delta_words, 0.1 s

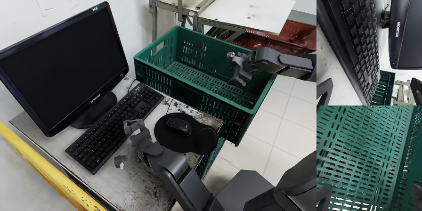R 333 599 726, -40 81 43, 29 -34 90, 99. L -97 604 405, -57 34 75, -21 -94 27, 99. Camera 677, 0 75 67, 100 0 0

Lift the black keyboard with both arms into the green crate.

L left 3 near 1 tipaway 0
